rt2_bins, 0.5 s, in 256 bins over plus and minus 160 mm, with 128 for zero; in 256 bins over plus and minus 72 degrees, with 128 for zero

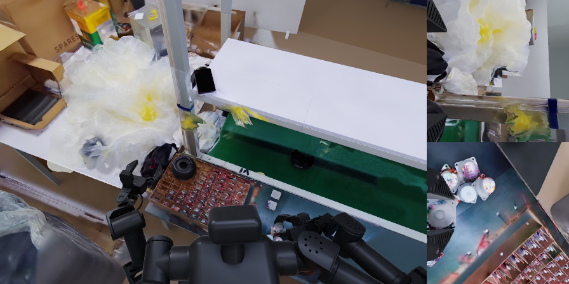R 187 -246 103, 21 43 -88, 90 26 34, 44. L 485 337 250, 93 -26 -26, -28 -96 -3, 108. Camera -156 47 1299, 57 -1 -82, -5 -100 -2

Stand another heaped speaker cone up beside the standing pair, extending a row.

0 136 124 126 130 129 124 177 128 128 128 128 128 128 0
